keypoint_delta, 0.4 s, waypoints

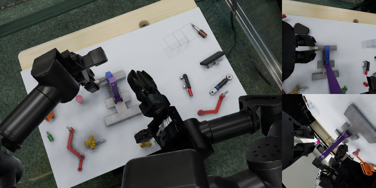R -7 872 323, -42 27 86, -75 -64 -16, 15. L -173 1003 338, 25 96 10, 37 0 -93, 15. Camera 1046, 1 96 28, 100 -1 0

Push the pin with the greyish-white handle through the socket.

R500500500504504501497498499 L507500502492500514504500486
